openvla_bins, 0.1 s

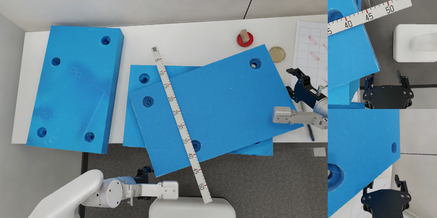R 405 -90 740, -23 -59 78, -19 -75 -63, 62. L -44 240 752, 40 19 90, 2 98 -22, 62. Camera 894, -11 -19 -98

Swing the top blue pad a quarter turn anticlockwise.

129 126 128 128 130 124 224 133 130 127 128 128 127 224
